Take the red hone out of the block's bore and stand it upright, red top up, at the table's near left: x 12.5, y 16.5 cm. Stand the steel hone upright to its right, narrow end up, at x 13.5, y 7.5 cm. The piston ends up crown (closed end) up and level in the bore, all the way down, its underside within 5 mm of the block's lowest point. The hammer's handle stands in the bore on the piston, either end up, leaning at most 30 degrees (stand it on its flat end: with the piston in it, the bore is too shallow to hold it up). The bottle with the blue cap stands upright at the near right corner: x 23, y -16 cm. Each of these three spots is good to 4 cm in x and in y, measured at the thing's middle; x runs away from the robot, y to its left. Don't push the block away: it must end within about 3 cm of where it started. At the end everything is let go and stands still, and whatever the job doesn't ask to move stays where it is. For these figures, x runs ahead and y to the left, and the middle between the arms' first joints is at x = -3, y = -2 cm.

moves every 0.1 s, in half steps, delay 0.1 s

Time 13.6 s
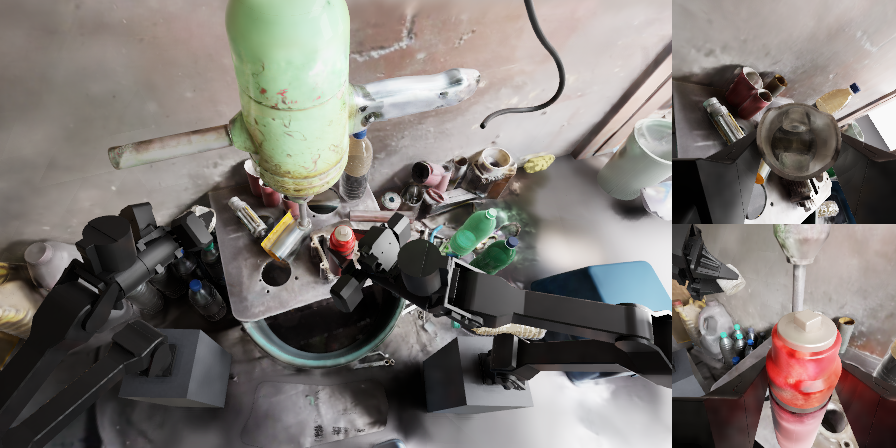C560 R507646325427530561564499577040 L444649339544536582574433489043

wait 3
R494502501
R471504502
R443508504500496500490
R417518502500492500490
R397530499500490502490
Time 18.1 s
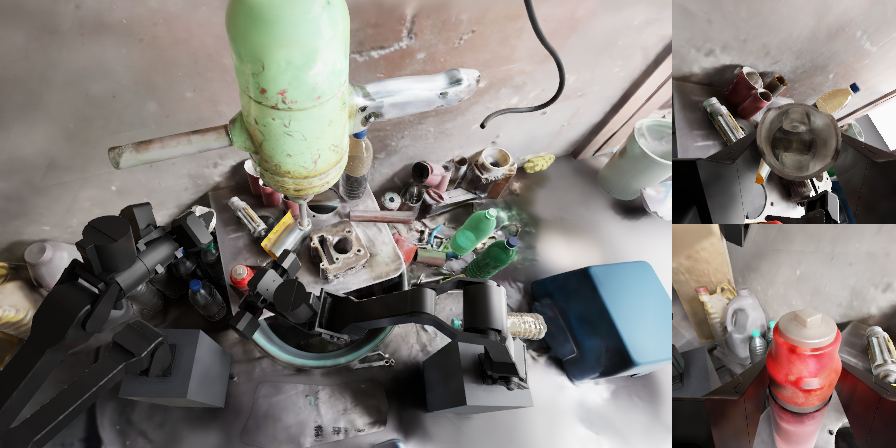C560 R456680321417525550552501585040 L444649339544536582574433489043

R500508500
R502510500
R500510498
R500510500500500498530
R500508498500500498530
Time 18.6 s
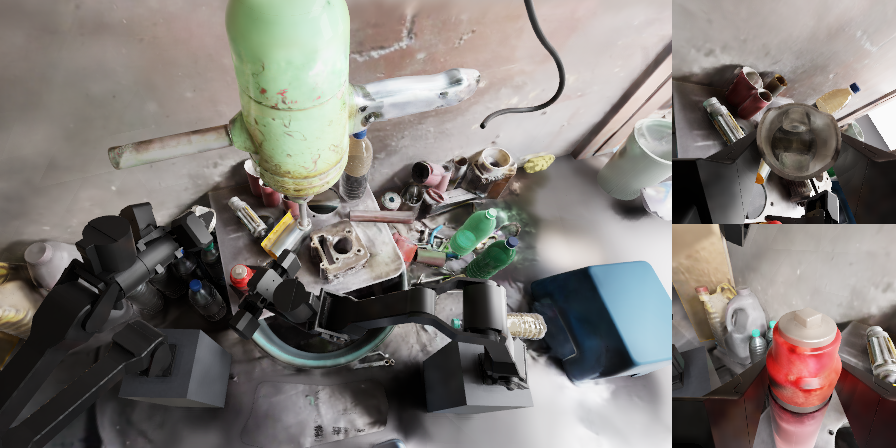C560 R456680321417525550552501585041 L444649339544536582574433489043

R500508498498500498529
R502506500500500500508
R502506502
hold
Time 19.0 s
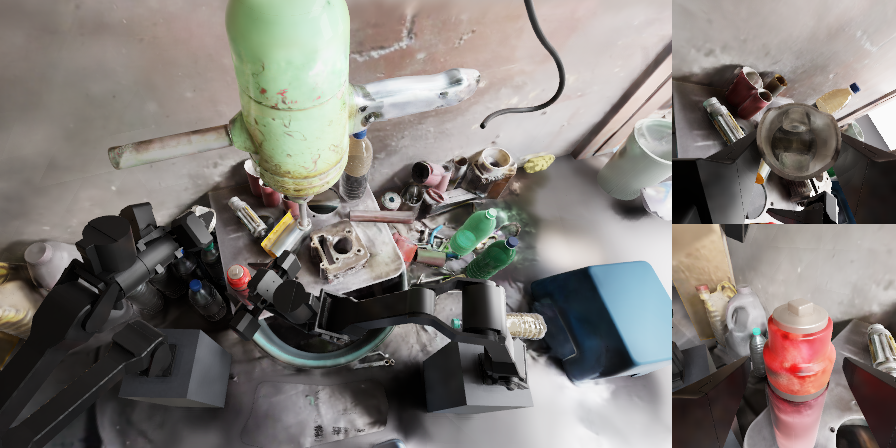C560 R456681320417526550552501585070 L444649339544536582574433489043

hold
hold
R509490493500498500500
R520484487500496498500
R537474479502492498500
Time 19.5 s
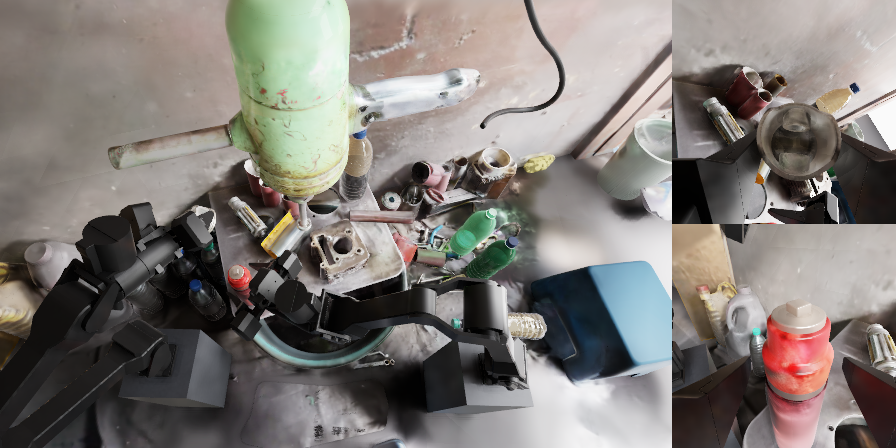C560 R457680320417526549551501586070 L444649339544536582574433489043

R548470475502488498500
R541476480502492500500
R530480486503496505500
R525486494503498505500
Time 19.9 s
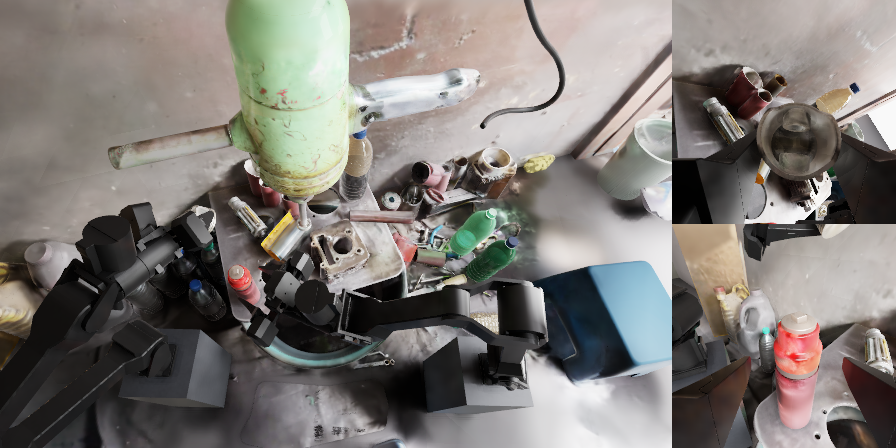C560 R465674315414525544546500589070 L444649339544536582574433489043

R525486494503498505500
R525486492503498505500
R526488490501496504500
R519490495
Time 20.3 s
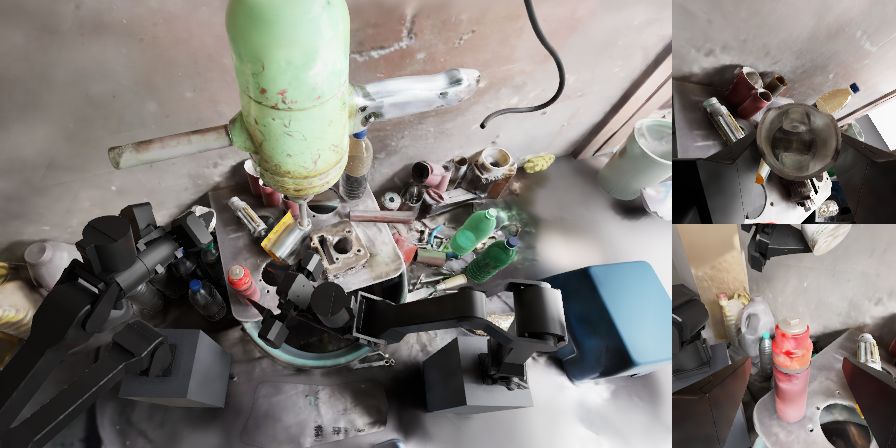C560 R469671314413522544545500589070 L444649339544536582574433489043

R519490495501498504500
R523486497503500507500
R527486494503498507500
R527484494503498507500
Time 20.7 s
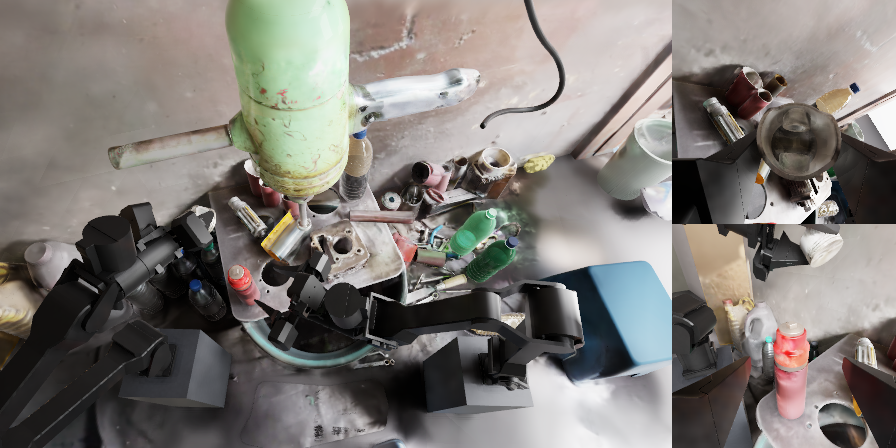C560 R473668313411518543543501590070 L444649339544536582574433489043

R525486494503498507500
R525486494503498507500
R525484494503498507500
R519488495
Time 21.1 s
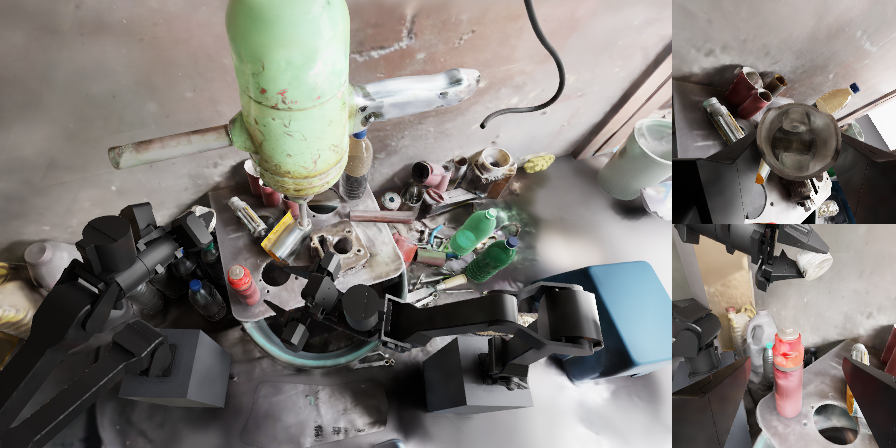C560 R478665312410513542542501591070 L444649339544536582574433489043

R521488495503500505500
R523488495503500507500
R527486494503498507500
R525486494503498507500
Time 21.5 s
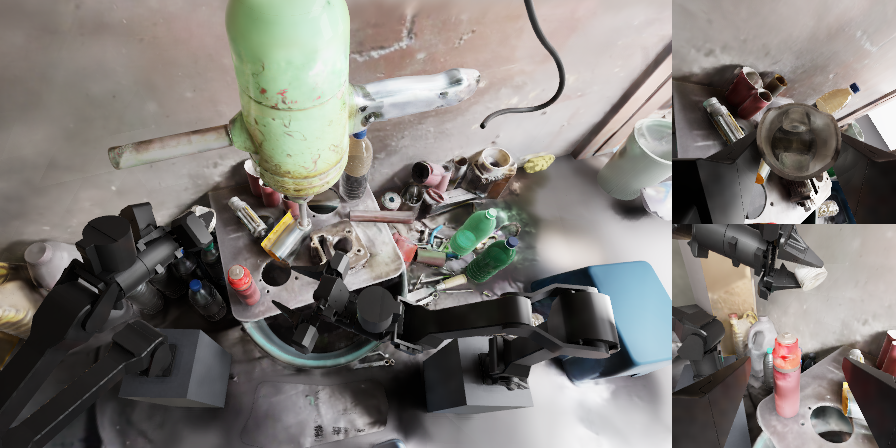C560 R482662310409508542542501591070 L444649339544536582574433489043

R525486494503498507500
R527484496503500507500
R527482494503498507500
R521488497
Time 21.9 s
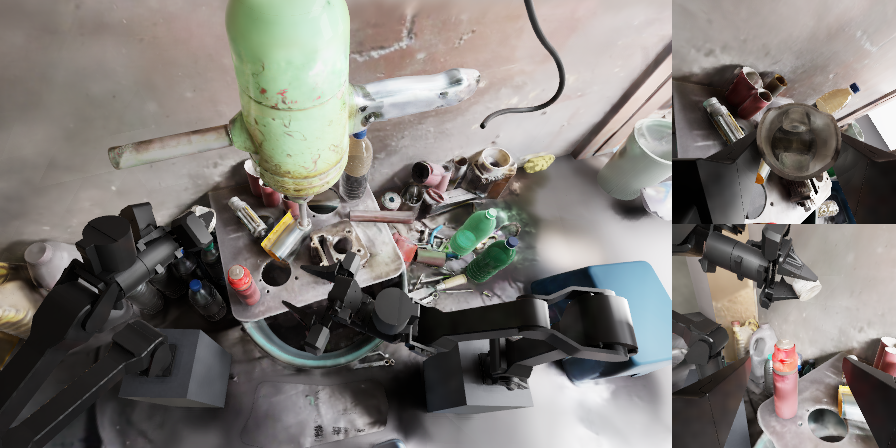C560 R487659309409504541541501591070 L444649339544536582574433489043

R519490495503498507505
R521488493503500507505
R525486494503500507500
R527484494503498507500
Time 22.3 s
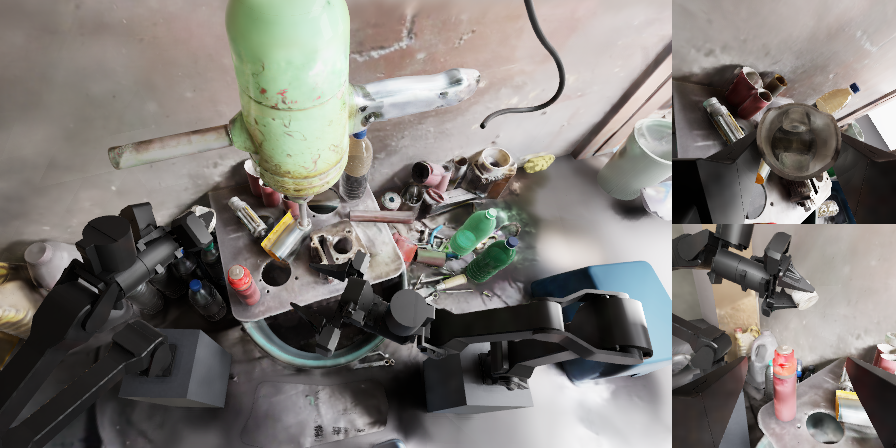C560 R491656308408499540540501592075 L444649339544536582574433489043

R527488496503498507500
R525484494503498507500
R525484494503498507500
R521490497
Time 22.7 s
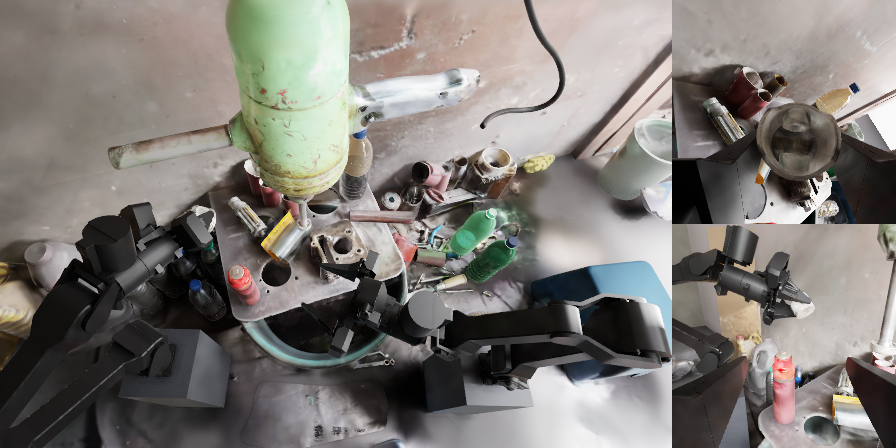C560 R496653307408494539539501592075 L444649339545536582574433489043

R521490497501500504500
R523488495503500507500
R525486494503498507500
R523486495503498507500
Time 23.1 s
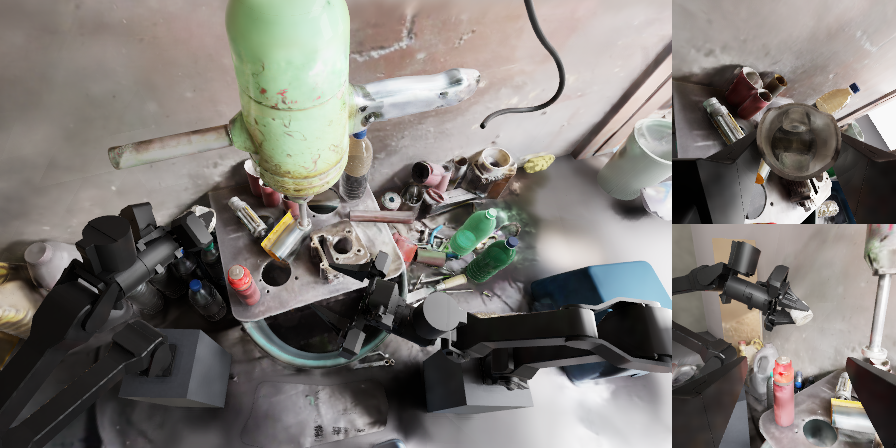C560 R501650306408489538538501593075 L444649339545536582574433489043

R519488495
R519490497501500504500
R519490497
R515494496502498502500
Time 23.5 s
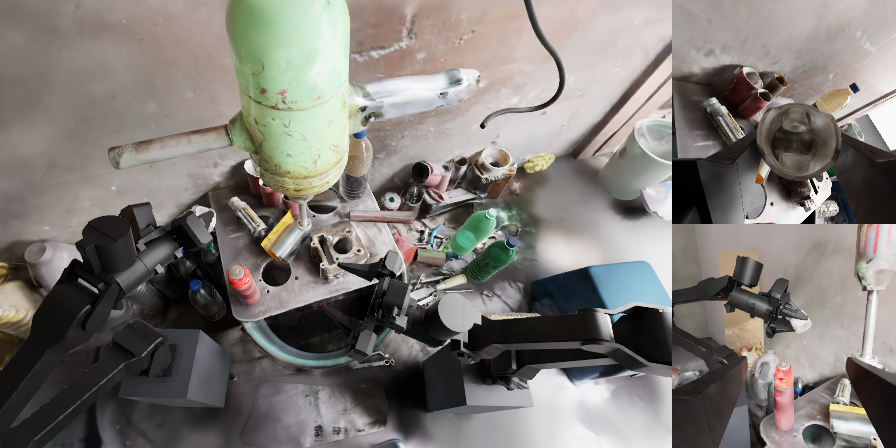C560 R504647305408486537537501593075 L444649339545536582574433489043

R513492496503498505500
R512494498
R510496497
R523488493501500506500
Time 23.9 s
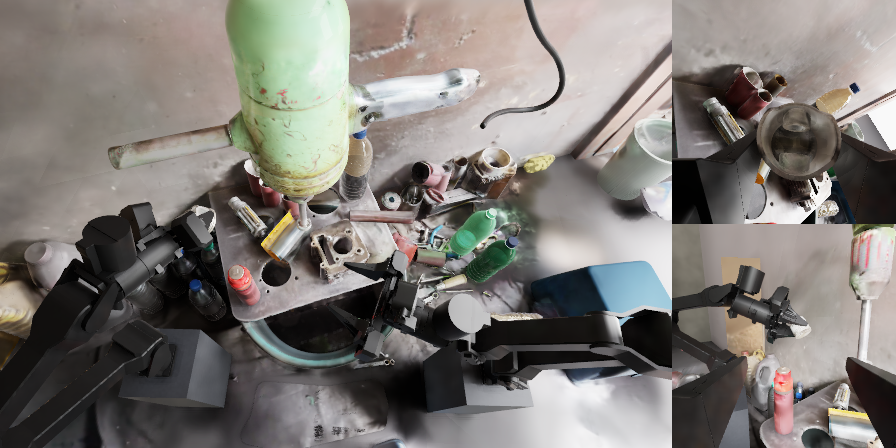C560 R507645304408483536536501593075 L444649339545536582574433489043

R540478492505498511500
R529486496503498507500
R510496499
hold
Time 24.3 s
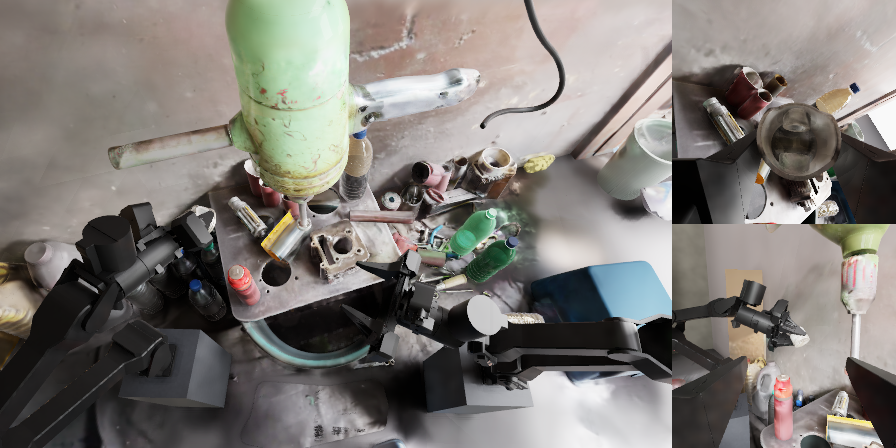C560 R512642303409478534535501594075 L444649339545536582574433489043

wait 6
L506498501498502498490
L522490501499506490490
L544482502499510482490
L569476500498514473490
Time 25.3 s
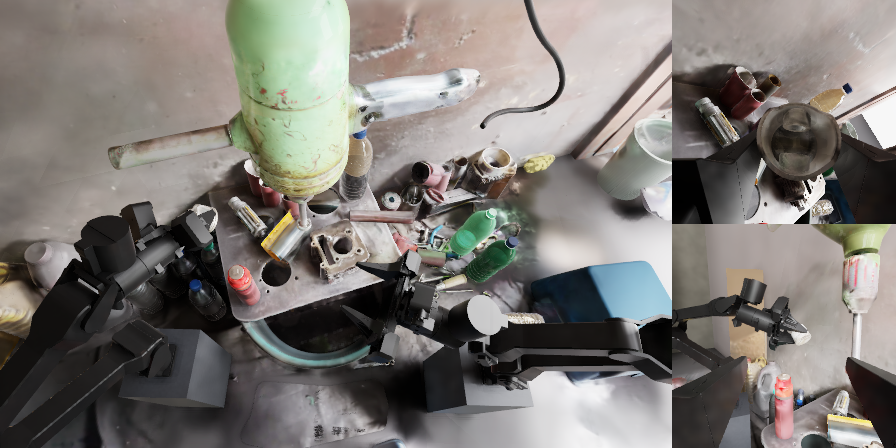C560 R512642303409478534535500594075 L447647339548533581570430486043

L588470494497518467490
L603468485493522463490
L613466470488526458490
L620468453482528455490
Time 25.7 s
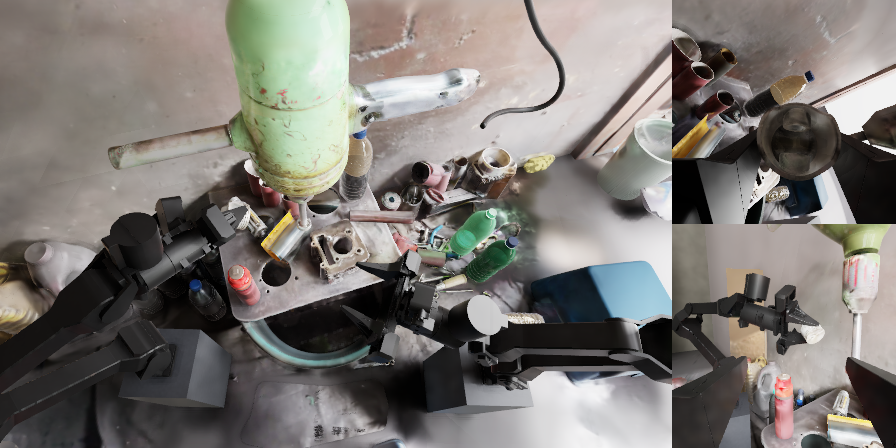C560 R512642303409478534535500594075 L466643337565524572551416482043

L618466438480530455490
L612470427476530456490
L597476419475530460490
L583478415477528466490
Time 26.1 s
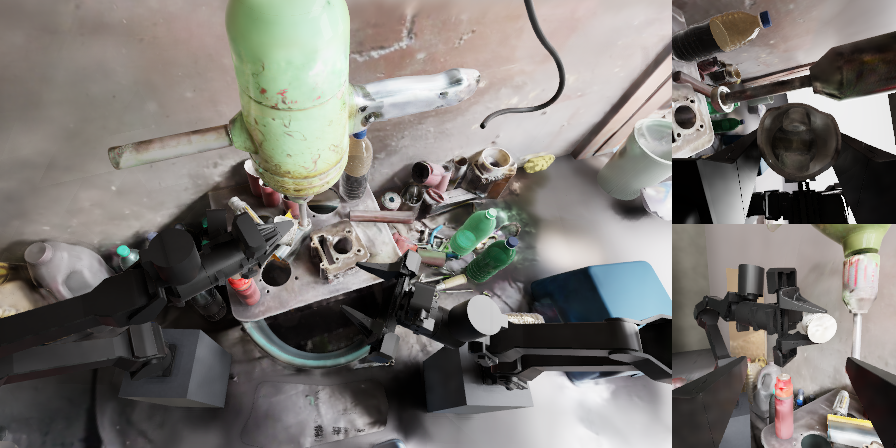C560 R512642303409478534535500594075 L489637325583511555521403488043

L563484426478524473490
L547488442481518479490
L525494465488510488490
L510500483494504497490
